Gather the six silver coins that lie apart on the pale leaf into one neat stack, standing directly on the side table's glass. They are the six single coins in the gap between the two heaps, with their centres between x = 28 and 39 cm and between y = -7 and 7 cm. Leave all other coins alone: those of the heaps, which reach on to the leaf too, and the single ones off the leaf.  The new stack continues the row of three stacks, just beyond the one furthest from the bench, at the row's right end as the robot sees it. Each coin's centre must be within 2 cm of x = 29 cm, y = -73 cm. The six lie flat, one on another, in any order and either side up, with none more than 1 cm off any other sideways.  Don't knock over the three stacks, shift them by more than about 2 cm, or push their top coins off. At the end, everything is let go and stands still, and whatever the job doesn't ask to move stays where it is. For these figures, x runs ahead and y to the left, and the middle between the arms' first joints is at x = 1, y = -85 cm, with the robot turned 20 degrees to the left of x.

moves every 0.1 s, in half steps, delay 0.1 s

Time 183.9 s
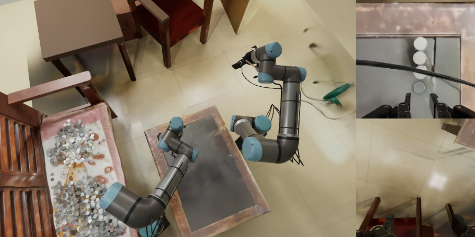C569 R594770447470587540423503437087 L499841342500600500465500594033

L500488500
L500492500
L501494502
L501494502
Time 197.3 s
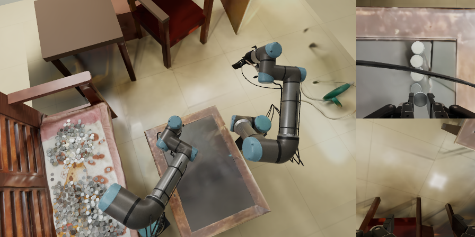C569 R594770447470587540423503437087 L498839343500600500464500593023

L506502494
L504502498
hold
hold
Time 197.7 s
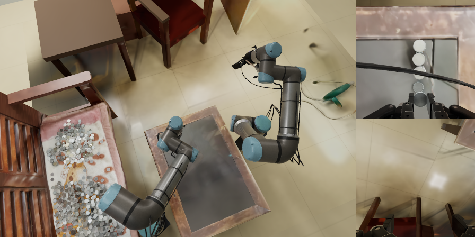C569 R594770447470587540423503437087 L499839342500600500466500594023

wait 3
L501534502
L501594502
L499626498
L499612498
L498580496
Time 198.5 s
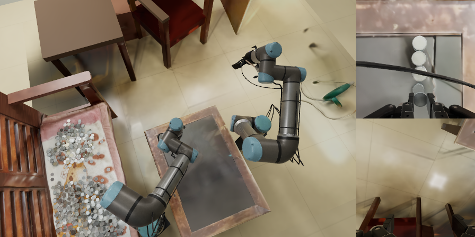C569 R594770447470587540423503437087 L499849343500600500466500594023

L499546498
L499524498
L499512498
L500506500
